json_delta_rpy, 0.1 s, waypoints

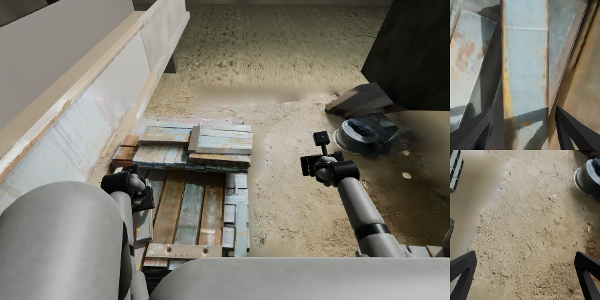R 597 -275 106, 74 -12 -66, 3 -98 21, 89. L 453 343 48, 35 9 -93, 26 -97 0, 57. Base. Camera 64 61 717, 69 0 -72, 0 -100 0

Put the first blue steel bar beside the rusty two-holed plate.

{"right": {"position": {"x": -0.5, "y": -0.3, "z": -0.1}}, "left": {"position": {"x": 0.0, "y": 0.0, "z": -4.0}, "rotation": {"roll": -0.5, "pitch": -0.4, "yaw": -0.3}, "grip": 0.27}, "base": {"forward": -0.7, "left": 0.1, "turn_left": 0.1}}
